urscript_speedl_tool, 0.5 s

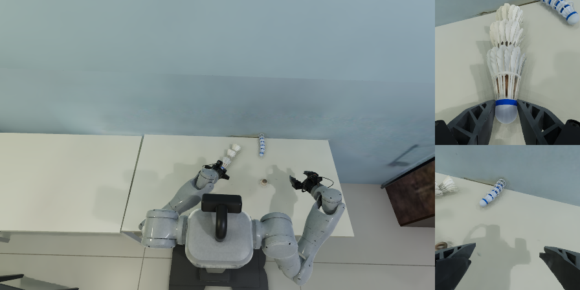R 457 1112 496, -24 58 78, 95 -2 31, 79. L 54 1211 581, 35 71 61, 87 -2 -49, 22. Camera 1245, 2 85 52, 100 -2 0

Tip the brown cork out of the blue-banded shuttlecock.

speedl(in_tool([0.000, 0.000, 0.000, 0.00, 0.00, 0.00]), a=5) # right
rq_move(0) # right
speedl(in_tool([-0.027, 0.001, -0.025, 0.00, 0.00, 0.00]), a=5) # left
rq_move(221) # left
